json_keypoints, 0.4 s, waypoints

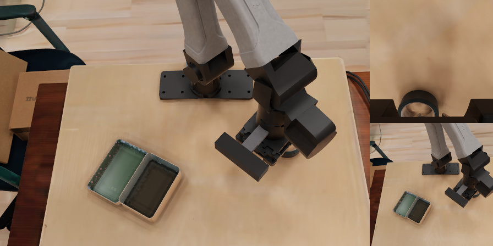R 115 150 26, 0 0 -100, -64 -77 -1, 33. Camera 446 43 745, -43 -10 -90, -5 99 -9
{"arm": {"points": [114.1, 149.5, 146.4, 131.4, 170.1, 26.5, 97.7, 129.8, 26.2]}}

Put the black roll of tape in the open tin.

{"arm": {"points": [114.3, 148.9, 141.2, 129.3, 166.6, 20.6, 95.2, 127.1, 21.8]}}
